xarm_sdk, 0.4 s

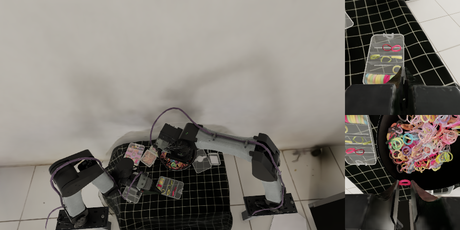R 194 -46 101, 7 18 -98, 95 -32 1, 20. L 81 74 26, -34 -91 -24, -94 35 1, 1. Camera -137 14 993, 54 -2 -84, -7 -100 -2
right.set_servo_cartesian([194.2, -45.6, 100.8, 179.6, -11.0, 71.7])
right.set_gripper_position(198)
left.set_servo_cartesian([81.4, 74.3, 26.4, 178.1, -75.8, -108.6])
left.set_gripper_position(9)

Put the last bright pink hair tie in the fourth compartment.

right.set_servo_cartesian([144.4, -8.8, 112.1, 181.8, -31.3, 57.4])
right.set_gripper_position(89)
left.set_servo_cartesian([81.6, 74.3, 26.4, 178.1, -75.8, -108.6])
left.set_gripper_position(0)
